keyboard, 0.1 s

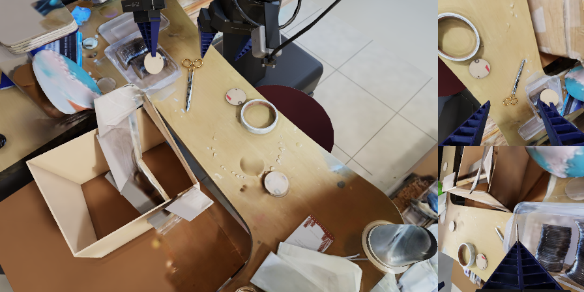R -148 460 467, 3 77 -64, -67 49 56, 1. L 5 415 416, -35 93 -8, -89 -36 -27, 73. Camera 549, 0 89 46, 100 0 0

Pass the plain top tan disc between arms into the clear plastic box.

R> a2 f7 s2 x1 L> d8 f10 k2 e1 l4
